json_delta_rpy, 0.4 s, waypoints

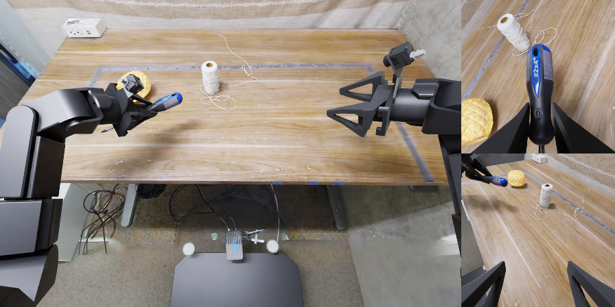R 521 -197 204, 51 73 -45, 83 -56 3, 70. L 575 232 122, 58 -53 -62, -80 -48 -35, 26. Base. Camera 218 25 517, 50 0 -87, 0 -100 0

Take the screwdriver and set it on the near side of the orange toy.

{"right": {"position": {"x": -0.7, "y": -2.2, "z": 0.5}}, "left": {"position": {"x": 6.4, "y": 61.9, "z": -36.9}, "rotation": {"roll": -5.8, "pitch": 12.7, "yaw": 12.8}, "grip": 0.00}}
